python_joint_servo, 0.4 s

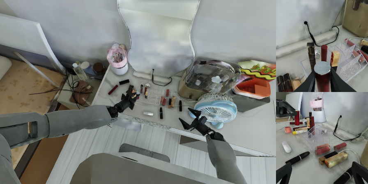R joints 9 -21 12 67 -18 34 56, 429 -158 95, 49 87 -6, 87 -49 0, 89. L joints 13 49 -70 -87 43 -25 -16, 469 165 117, 83 -47 -29, -49 -87 0, 22. Torso joints -67. Base. Head 15 66. Camera 142 72 931, 39 10 -92, 26 -96 0
right.servo_j([0.165, -0.359, 0.210, 1.164, -0.320, 0.593, 0.971])
right.gripper.move(0.089)
left.servo_j([0.225, 0.863, -1.228, -1.517, 0.758, -0.430, -0.286])
left.gripper.move(0.022)
torso.move(-0.067)
base.move(0.000, 0.000, 0.000)
head.move(0.266, 1.153)

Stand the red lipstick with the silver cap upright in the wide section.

left.servo_j([0.187, 0.778, -1.187, -1.433, 0.694, -0.539, -0.308])
left.gripper.move(0.016)
